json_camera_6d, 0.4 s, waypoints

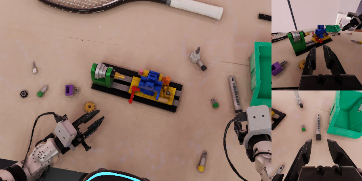R 291 76 893, -2 -48 88, 99 -15 -6, 42. L -98 67 882, 79 -60 14, 61 75 -24, 18. Camera 936, 0 -28 -96
{"right": {"position": [0.291, 0.076, 0.893], "rotation": [-0.159, -0.864, -0.478, 0.987, -0.151, -0.056], "gripper": 0.042}, "left": {"position": [-0.098, 0.067, 0.882], "rotation": [-0.040, -0.271, -0.962, 0.613, 0.753, -0.238], "gripper": 0.018}}

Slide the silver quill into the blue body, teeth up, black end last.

{"right": {"position": [0.291, 0.061, 0.942], "rotation": [-0.098, -0.875, -0.474, 0.993, -0.117, 0.011], "gripper": 0.042}, "left": {"position": [-0.098, 0.067, 0.882], "rotation": [-0.040, -0.271, -0.962, 0.613, 0.753, -0.237], "gripper": 0.018}}
